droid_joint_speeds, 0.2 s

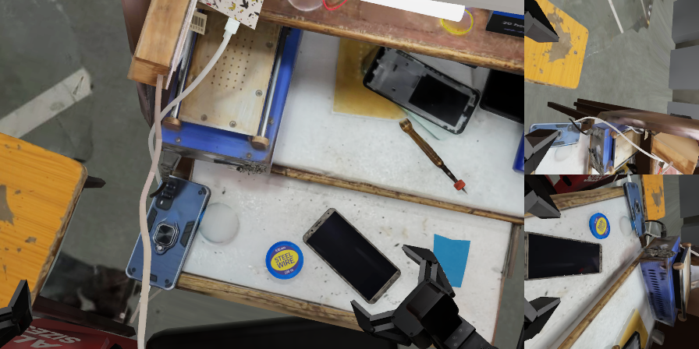R joints 12 -68 61 -118 -29 -6 -24, 206 -154 37, 63 51 -59, 65 -76 4, 100. L joints 53 8 42 -158 21 49 -31, 252 333 229, 78 -20 -60, -24 -97 2, 107. Camera 196 13 995, 18 -2 -98, -10 -100 0

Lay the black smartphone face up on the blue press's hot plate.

[-0.01, 0.14, 0.02, 0.22, 0.07, -0.08, 0.06, 0.12, 0.00, 0.00, 0.00, 0.00, 0.00, 0.00, 0.00, 0.00]
